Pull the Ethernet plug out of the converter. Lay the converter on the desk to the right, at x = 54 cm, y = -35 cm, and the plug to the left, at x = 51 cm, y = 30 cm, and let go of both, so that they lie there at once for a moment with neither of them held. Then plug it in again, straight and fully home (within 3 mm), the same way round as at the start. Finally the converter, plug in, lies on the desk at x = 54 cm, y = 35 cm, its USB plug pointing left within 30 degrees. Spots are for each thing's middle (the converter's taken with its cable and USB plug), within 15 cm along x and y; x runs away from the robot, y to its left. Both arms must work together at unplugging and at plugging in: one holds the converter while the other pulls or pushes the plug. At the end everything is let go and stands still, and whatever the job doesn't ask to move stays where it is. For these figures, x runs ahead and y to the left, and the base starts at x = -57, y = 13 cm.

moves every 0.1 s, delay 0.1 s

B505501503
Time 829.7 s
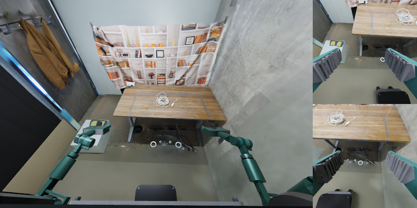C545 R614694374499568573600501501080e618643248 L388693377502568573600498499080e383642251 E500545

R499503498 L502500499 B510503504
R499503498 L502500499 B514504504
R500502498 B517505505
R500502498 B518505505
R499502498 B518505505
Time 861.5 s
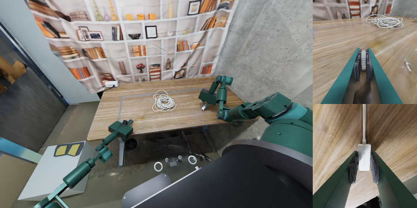C545 R613677418501600501577500436021e601622353 L449677382541535584590500457009e398633252 E476545

R500505500
R500502500
hold
hold
R500502500 L500502500
R500503500 L500504500
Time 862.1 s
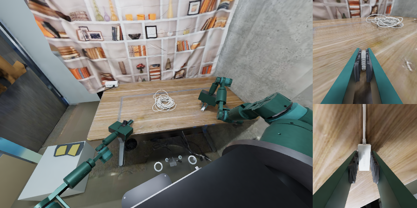C545 R613679418501600502577500436021e601623352 L449678382541535584590500457009e399633252 E476545

R500503500 L500503500
R500500500 L500500500
R500500500
hold
hold
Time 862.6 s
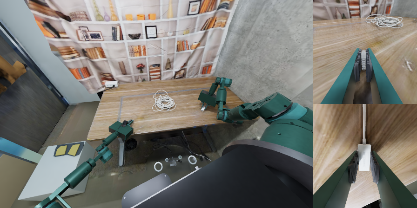C545 R613679418501600501577500436021e601623352 L450678382541534584590500456009e400633252 E476545

R500501500500500500521 L500500500500500500526
R500501500500500500521 L500500500500500500526
R500500500500500500516 L500501500500500500518
R500500500500500500505 L500501500500500500507
hold
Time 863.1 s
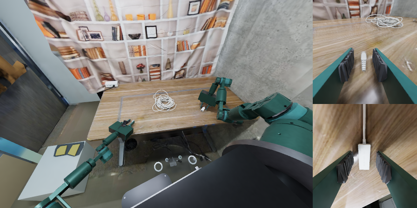C545 R613679418501600501577500436042e601623352 L450678382541534584590500456034e400633252 E476545

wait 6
R500502499 L501500501
R499503500 L502500502
R498503500
R499503500
hold
Le505501499
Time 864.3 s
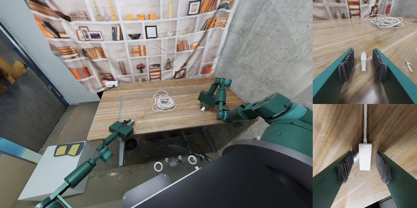C545 R613680418500600502577501436042e601623352 L450678382541534584590500456034e400632253 E476545

Le505501499
hold
hold
hold
hold
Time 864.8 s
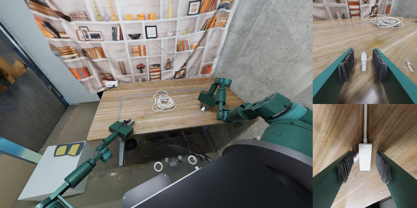C545 R613680418500600502577501436042e601623352 L450678382541534584590501456034e400632252 E476545

hold
hold
hold
hold
R500500499500500500460 L500500501501499500466e505501499
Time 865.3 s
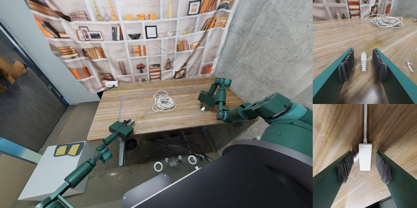C545 R613680418500600502577501436042e601623352 L450678382541535584590501456034e401632252 E476545

R500500500500500500460 L501501500501499500466e505501499
R500501500500500500468 L501501500499500499476
R500500500500500500479 L499501500500500500487
R500500499500500500479 L499500500501500500491
R500500500500500500479 L501501500500500499492
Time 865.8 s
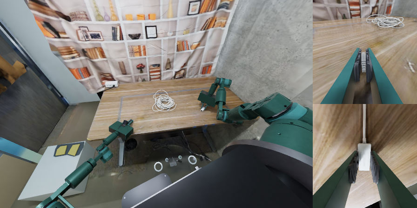C545 R613680418500600502577501436021e601623352 L449678382540534585590501457009e401632252 E476545

L500501500500500500492
hold
hold
hold
hold
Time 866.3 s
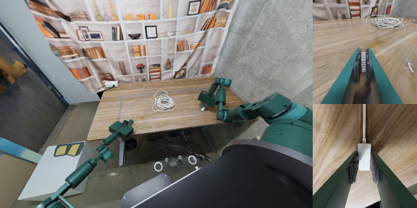C545 R613680418500600502577501436021e601623352 L450678382541534585590500457009e401633252 E476545

R501494500 L500499500
R500488500 L500498500
R497476499 L501495499
R494466499 L499493498
R476466495 L499491498
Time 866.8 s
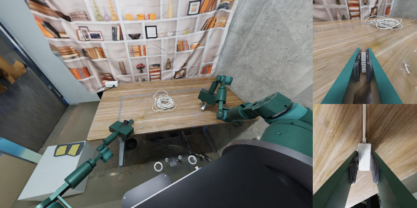C545 R611673417499600501577501436021e599623353 L450676382541534585590500456009e400633252 E476545

R458469491 L500489497
R447484489 L502488497
R443497487500498500490 L503489497499500500492
R441500486 L505490497
R441500487 L506491498499501500492
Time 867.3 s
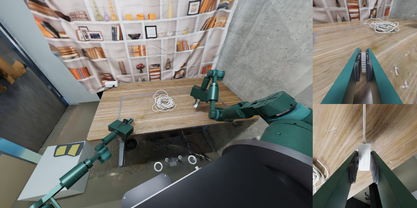C545 R587663412500600501577501437021e587623353 L452670380541534584590500456009e393633252 E476545

R441501487 L508491498
R441501486500498500490 L508492498499501500492
R442500486 L510493498
R441500487 L511493498499501500492
R441500487500498501490 L512495498
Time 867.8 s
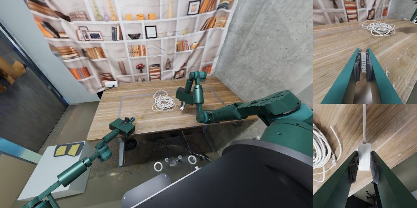C545 R552663405500600502578501437021e565622347 L457665379543536583589499455009e390631255 E476545

R441500486 L511496499498501500492
R441500487 L512497498
R441500487 L513496499
R441500486500498500490 L513497499499501500492
R441500486 L513497498498502500492e501495508
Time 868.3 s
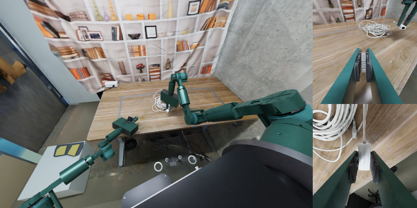C545 R520663398500600501579501439021e546616341 L464663378544538581588498453009e391629258 E476545

R442499487 L512498499
R444499488 L512499499499501500492
R452499490500498500490 L511498499
R459500490 L508498499499501500492
R467499492 L507499499
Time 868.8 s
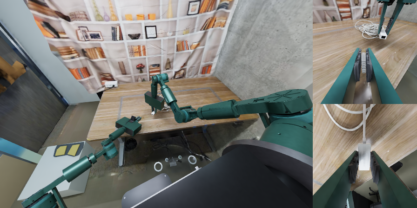C545 R493663393500600501580501440021e533606338 L469662378545540580588497452009e393627260 E476545

R474499494e493487504 L505500500
R483500497e498492506 L504500499
R491500499 L502500499e496497504
R496500500 Le496497505
hold
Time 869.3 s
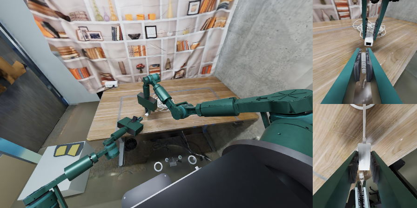C545 R484663390499600501581501441021e529601339 L472662377546540579587496452009e394626261 E476545

hold
hold
L502499501
L504498503499501500492
L505497504
L505497505500501499492
